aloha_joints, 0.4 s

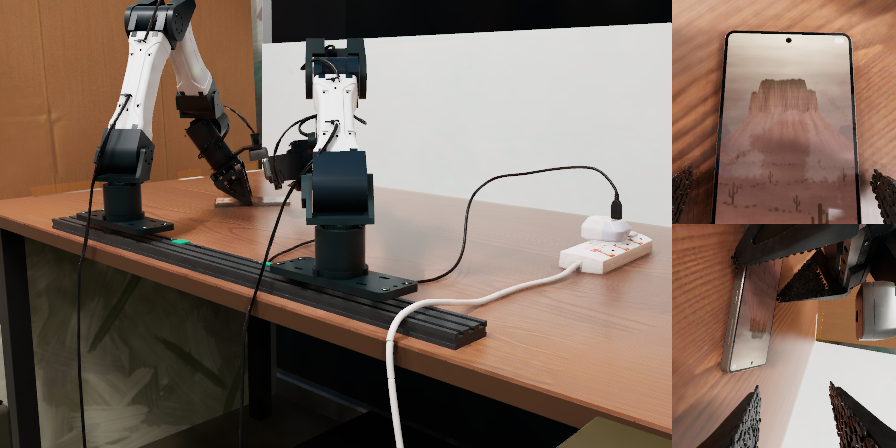R joints 46 149 109 18 -32 -105, 413 284 72, 18 92 -34, -2 35 94, 40. L joints 31 122 74 -32 33 69, 392 398 14, 42 -37 -83, -65 -76 1, 101. Camera -659 -873 286, 71 68 -20, 69 -72 0
[0.547, 2.134, 1.298, -0.555, 0.579, 1.199, 0.99, 0.807, 2.601, 1.904, 0.310, -0.565, -1.825, 0.39]

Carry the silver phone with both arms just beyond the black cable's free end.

[0.545, 2.134, 1.297, -0.551, 0.577, 1.196, 0.92, 0.807, 2.602, 1.904, 0.310, -0.565, -1.823, 0.39]
